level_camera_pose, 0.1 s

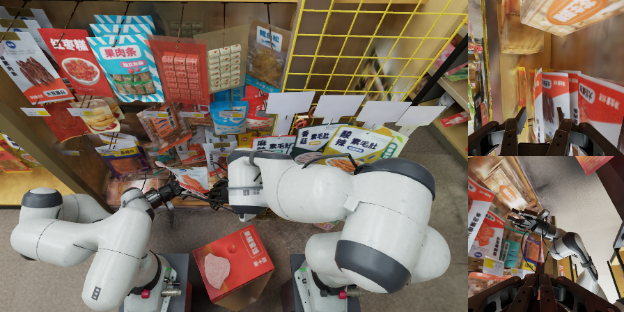R -88 971 414, -70 67 26, -34 0 -94, 1. L -187 1244 609, 84 1 54, -54 3 84, 50. Camera 1682, 1 86 51, 100 -1 0
R478743354430567526466500406001 L453811402584501554446503584050

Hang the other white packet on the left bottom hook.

R478743354430567526466500406000 L454810403584500554446500584050
